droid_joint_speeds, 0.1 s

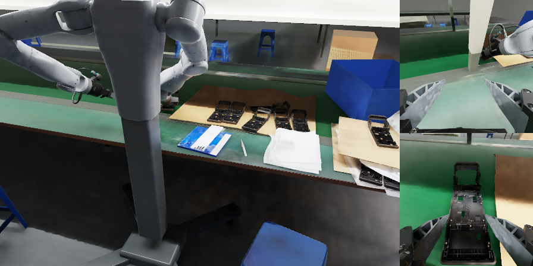R joints -41 -95 -21 -45 102 -7 -39, 496 100 15, 71 15 -69, 21 -98 0, 75. L joints 165 -36 -106 -120 -43 -7 4, 248 304 146, 78 -21 -59, -26 -97 0, 83. Camera -923 -519 723, 83 25 -50, 29 -96 0

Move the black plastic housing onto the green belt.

[0.00, 0.00, 0.00, 0.01, 0.00, 0.00, 0.00, 0.16, 0.00, 0.00, 0.00, 0.00, 0.00, 0.00, 0.00, 0.00]
